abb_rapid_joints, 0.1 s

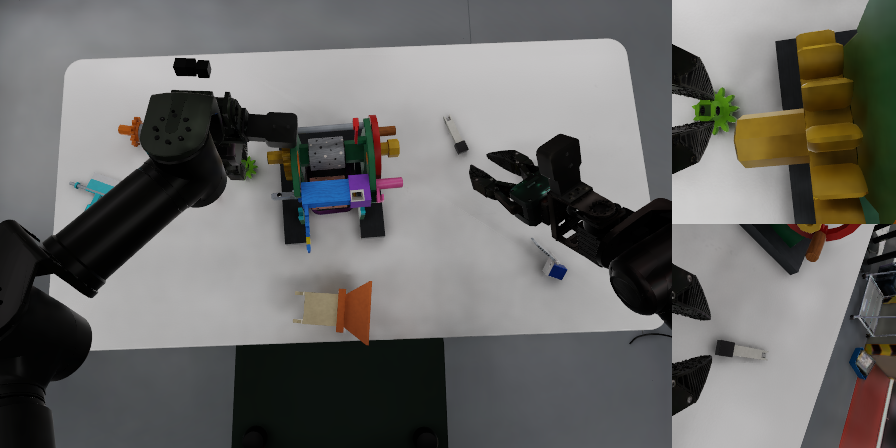R joints -30 -66 49 -102 -63 27 2, 523 -275 75, 62 38 -68, 52 -85 -1, 34. L joints -68 26 -82 -67 -11 38 -73, 549 177 31, 1 0 -100, -100 6 -1, 20. Camera 284 -8 867, 17 1 -99, -3 -100 -1
T_ROB_R: MoveAbsJ [-30.0,-66.2,48.6,-101.9,-63.0,27.4,2.0], vmax, fine, tool0;
T_ROB_R: g_MoveTo 34.3;
T_ROB_L: MoveAbsJ [-67.6,26.1,-82.0,-67.5,-11.4,37.8,-72.7], vmax, fine, tool0;
T_ROB_L: g_MoveTo 19.6;

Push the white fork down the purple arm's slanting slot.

T_ROB_R: MoveAbsJ [-30.2,-63.6,48.2,-100.8,-65.2,29.8,-2.7], vmax, fine, tool0;
T_ROB_R: g_MoveTo 34.8;
T_ROB_L: g_MoveTo 6.5;
